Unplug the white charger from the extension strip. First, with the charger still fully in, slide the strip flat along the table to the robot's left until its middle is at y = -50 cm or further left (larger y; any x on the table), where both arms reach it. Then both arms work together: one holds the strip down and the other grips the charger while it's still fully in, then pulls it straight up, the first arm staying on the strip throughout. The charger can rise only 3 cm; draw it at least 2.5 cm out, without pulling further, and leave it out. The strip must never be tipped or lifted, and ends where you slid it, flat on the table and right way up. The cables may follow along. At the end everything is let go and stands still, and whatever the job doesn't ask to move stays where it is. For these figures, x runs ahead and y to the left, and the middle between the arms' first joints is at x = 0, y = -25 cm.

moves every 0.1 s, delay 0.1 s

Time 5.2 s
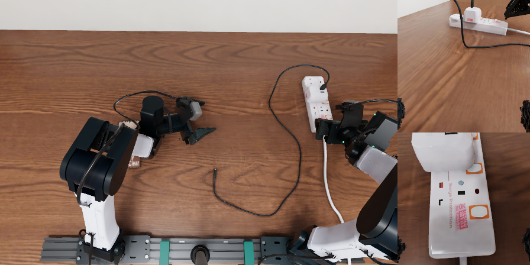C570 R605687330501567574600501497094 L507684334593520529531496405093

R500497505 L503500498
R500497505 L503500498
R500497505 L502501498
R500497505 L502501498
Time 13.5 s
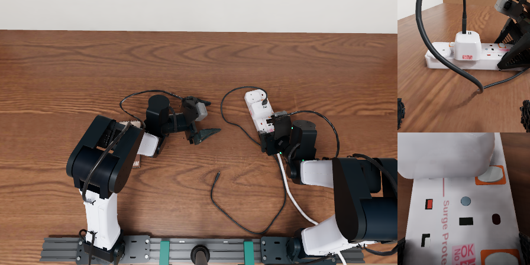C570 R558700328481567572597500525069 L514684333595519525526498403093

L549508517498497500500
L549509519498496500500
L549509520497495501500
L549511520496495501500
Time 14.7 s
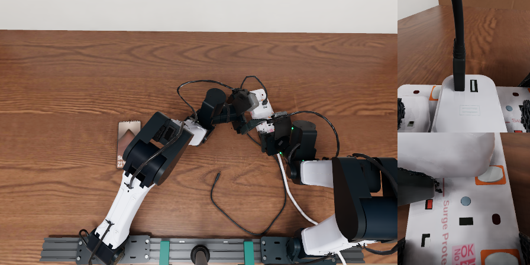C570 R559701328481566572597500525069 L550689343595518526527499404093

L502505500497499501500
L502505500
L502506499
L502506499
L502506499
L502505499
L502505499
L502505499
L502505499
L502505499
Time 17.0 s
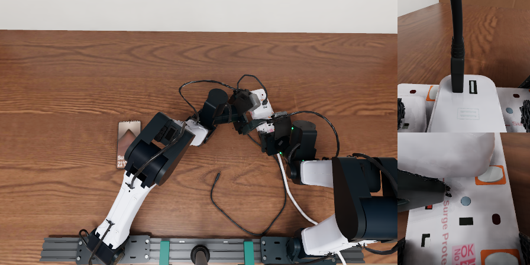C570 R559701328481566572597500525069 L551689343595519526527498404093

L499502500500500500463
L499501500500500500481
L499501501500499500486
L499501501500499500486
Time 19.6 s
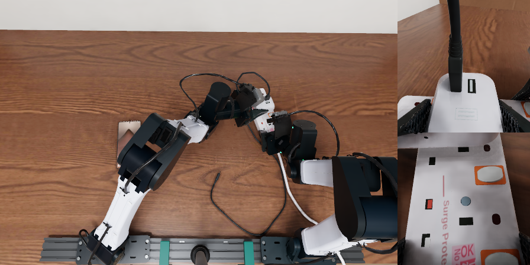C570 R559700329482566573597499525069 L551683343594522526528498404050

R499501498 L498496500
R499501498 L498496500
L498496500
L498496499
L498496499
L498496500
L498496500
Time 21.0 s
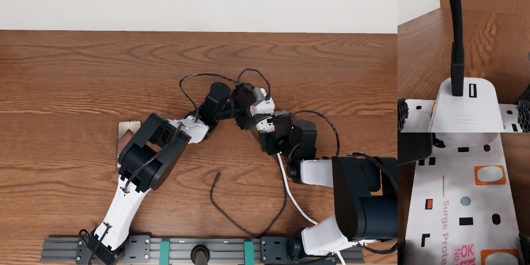C570 R559701329481566572597500525069 L552682344594520527528497404089

L497500499
L497500499
L497500499
L497500499
R500500500 L490499497
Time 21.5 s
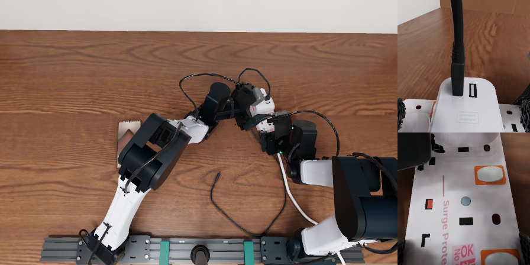C570 R559701329481566572597500525069 L552682344594520527528497404092

R500499501 L483496495
L470489491
R500498502 L459476491503501499500
R500498502 L451462493505501497500
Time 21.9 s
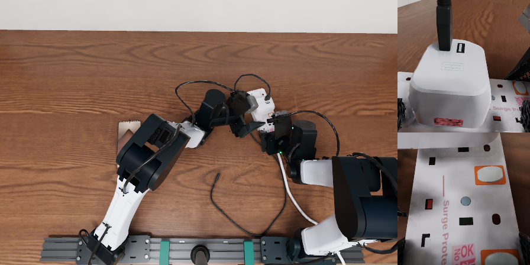C570 R559701329481566572597500525069 L546688339594524525528493404092

R500498502 L451458493507501496500
R500498502 L452462490506502497500
R500498502 L453468487505503498500
R500498502501499499525 L452470486504503499500
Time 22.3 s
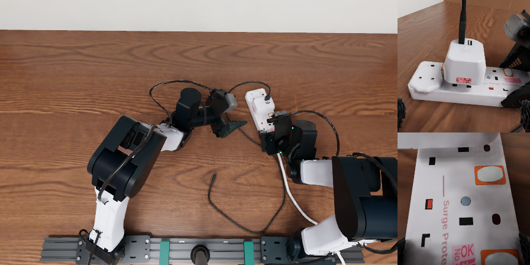C570 R559701329481566572597500525069 L530680337594522527529494405092

R500498502501499499525 L452470485504503499500
R500496504502499499517 L457472486504503499500
R500494505 L462474487505503499500
R500493505 L470479488504503499500
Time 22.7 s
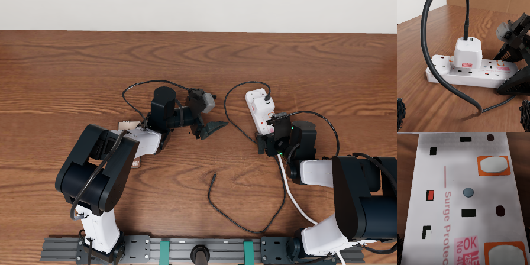C570 R559702327481568571597500525092 L514674334594522528530494405092

R500492505 L475482489504503499500
R500485502503500500500 L482485492504503499500
R501477500504500500500 L486487493504503499500
R503466495505500500500 L491488495503502499500
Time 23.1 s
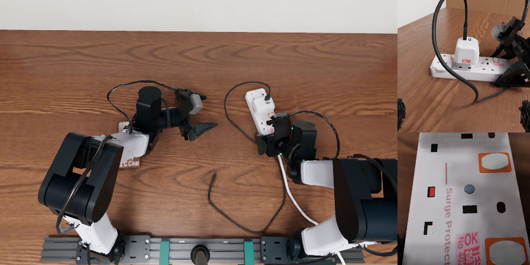C570 R559702326481570569597501526093 L507671332594520527528495404092

R505456494507500500500 L494490496
R507447495509500500500 L496490497
R507446494510499500500 L496491498
R505452494510498500500 L495491498
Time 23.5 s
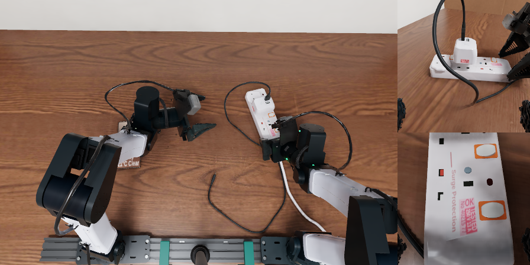C570 R560695320483572567597501524093 L507670331595520526527495404092

R503459496509498501500 L496491498
R501468499508497501500 L496491498
R500472502508497501500 L495491498
R499476506508498501500 L495491498
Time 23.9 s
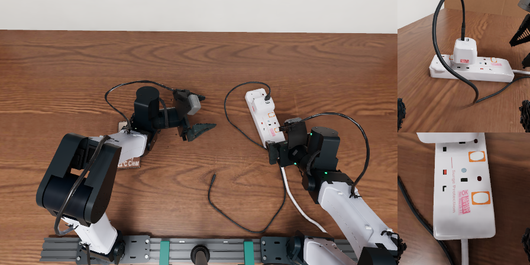C570 R562686314483571568597500524093 L507670331595520526527495404092

R498479508508498501500 L495490498
R498482509507498501500 L496490498
R498483509507498501500 L495490498
R498483509507498501500 L495491498
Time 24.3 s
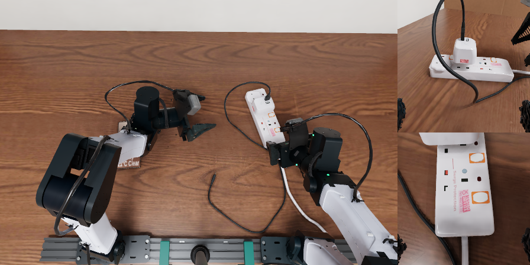C570 R562685314483571568597500524093 L507670331595520526527495404092

R498483509507498501500 L496491498
R498483509507498501500 L496491499
R498483509507498501500 L496491499
R499483509507499501500 L495491499
R499484509507499501500 L495491499
R499487508505499500500 L496491499
R500489507504499500500 L496491499
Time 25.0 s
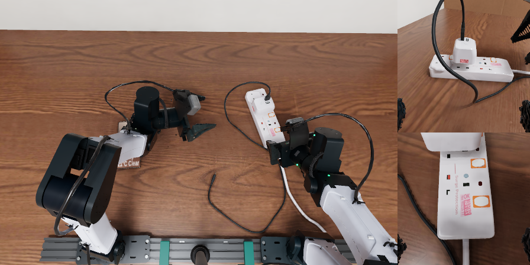C570 R562683314482569570597500525093 L507670331595520526527495404092

R500489507504500500500 L496491499
R500489507504500500500 L496491499
R500489507504500500500 L496491499
R500489507504500500500 L496492499
R500489507504500500500 L497495499
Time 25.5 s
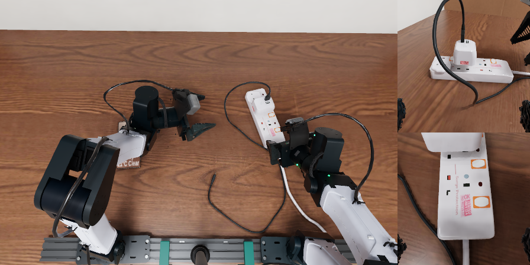C570 R562683314482569570597500525093 L506669331595519526527495404092

R500489507504500500500 L498498499
R500490507504500500500
R500491507503500500500
R500493506
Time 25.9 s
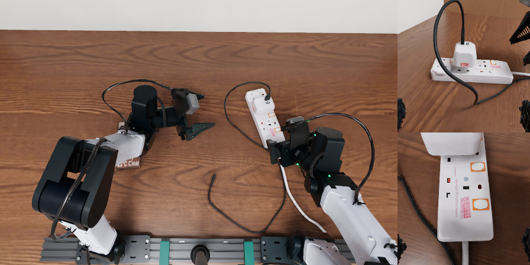C570 R562682315482568571597500525093 L506668331595519526527497404092

R500494505
R500495504
R500495504
R500495504
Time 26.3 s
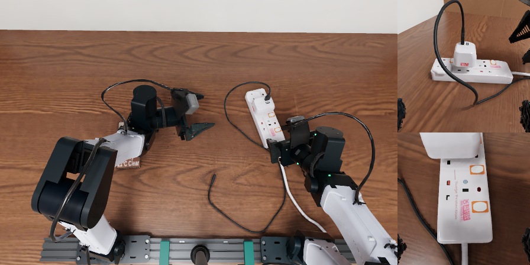C570 R562682315482568571597499525093 L506668331595519526527497404092

R500495504
R500495504
R500497503
hold
hold
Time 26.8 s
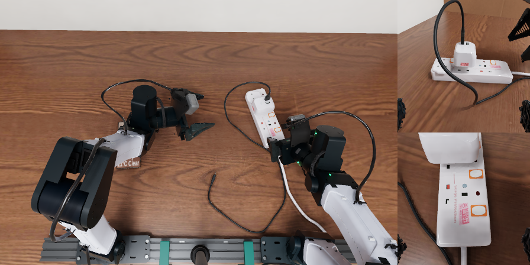C570 R562681316482567572597499525093 L505668331595519526527497404092

hold
hold
hold
hold
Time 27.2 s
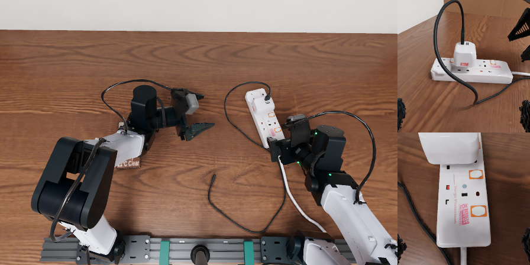C570 R562680316482567572597499525093 L505668331595519526527497404092

hold
hold
hold
hold
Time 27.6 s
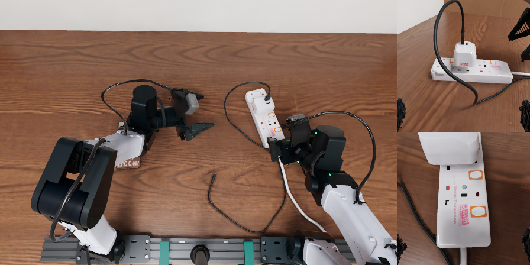C570 R562680316482567572597499525093 L505668331595519526527497404092

hold
hold
hold
hold
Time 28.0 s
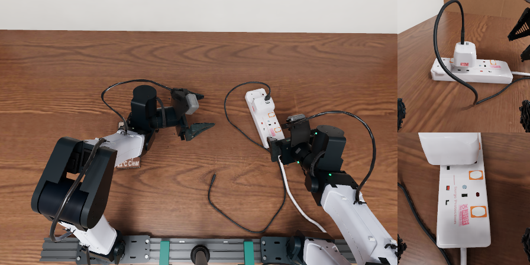C570 R562680316482567572597499525093 L505668331595519526527497404092

done
